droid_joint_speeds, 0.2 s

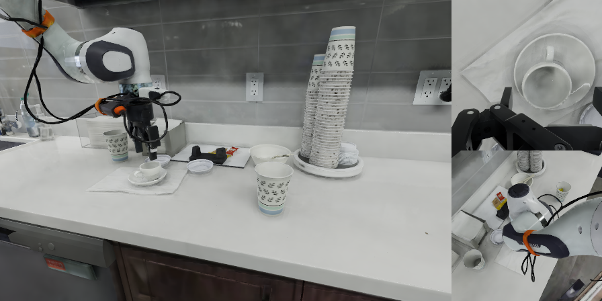R joints -2 2 5 -135 -1 137 13, 499 30 91, -2 0 -100, 13 99 0, 88. Camera 141 -562 343, 74 58 -35, 61 -79 -2

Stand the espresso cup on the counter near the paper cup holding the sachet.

[0.00, 0.17, -0.01, -0.04, -0.03, 0.21, 0.02, 0.00]
